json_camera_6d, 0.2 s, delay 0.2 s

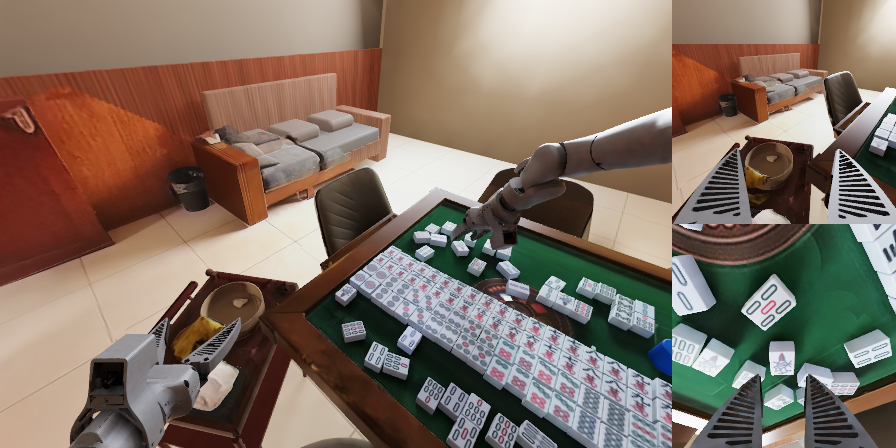R 410 43 872, -4 40 92, -100 3 -6, 56. L -245 186 496, -3 -25 97, 100 1 3, 119. Base. Camera 583, 0 -81 -59
{"right": {"position": [0.410, 0.043, 0.872], "rotation": [0.052, 0.916, -0.397, -0.998, 0.030, -0.060], "gripper": 0.056}, "left": {"position": [-0.245, 0.186, 0.496], "rotation": [0.015, -0.969, -0.246, 1.000, 0.008, 0.029], "gripper": 0.119}, "base": [0.000, 0.000, 0.000]}

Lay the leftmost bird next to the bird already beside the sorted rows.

{"right": {"position": [0.413, 0.043, 0.875], "rotation": [0.055, 0.915, -0.400, -0.998, 0.033, -0.061], "gripper": 0.058}, "left": {"position": [-0.245, 0.186, 0.496], "rotation": [0.015, -0.969, -0.246, 1.000, 0.008, 0.029], "gripper": 0.118}, "base": [0.000, 0.000, 0.000]}
